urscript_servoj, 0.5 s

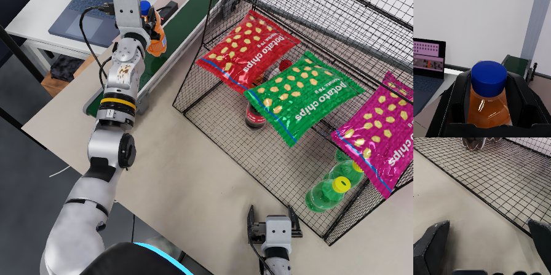R joints 2 -18 7 -20 3 25 20, 301 -75 18, 80 48 -35, 55 -83 12, 82. L joints -70 39 25 60 -5 11 0, 472 405 245, 88 48 -2, 48 -88 3, 30. Camera 103 -24 684, 36 25 -90, 57 -82 0
servoj([0.0424, -0.3074, 0.1248, -0.3518, 0.0465, 0.4448, 0.3436]) # right
rq_move(0) # right
servoj([-1.2169, 0.6768, 0.4413, 1.0435, -0.0797, 0.1920, -0.0018]) # left
rq_move(161) # left

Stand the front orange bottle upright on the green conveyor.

servoj([-1.2016, 0.6718, 0.4360, 1.1204, -0.0699, 0.0974, -0.0057]) # left
rq_move(255) # left
